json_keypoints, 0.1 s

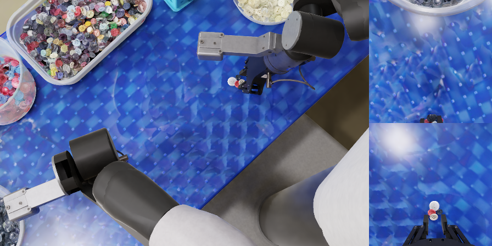R 260 -110 23, 22 15 -97, 58 -82 0, 21. L 304 220 23, -2 0 -100, 91 -42 -2, 22. Camera 140 196 953, 15 -17 -97, -73 -68 0
{"right": {"points": [234.4, -127.7, 138.8, 248.3, -92.9, 22.9, 272.1, -126.6, 23.0]}, "left": {"points": [306.4, 219.1, 142.7, 323.4, 210.7, 22.4, 285.6, 228.5, 23.1]}}

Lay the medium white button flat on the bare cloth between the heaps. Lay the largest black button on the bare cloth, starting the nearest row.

{"right": {"points": [233.5, -126.6, 132.5, 247.6, -92.1, 16.6, 270.9, -125.2, 16.7]}, "left": {"points": [307.2, 219.9, 137.7, 324.1, 212.3, 17.4, 287.5, 229.6, 18.0]}}
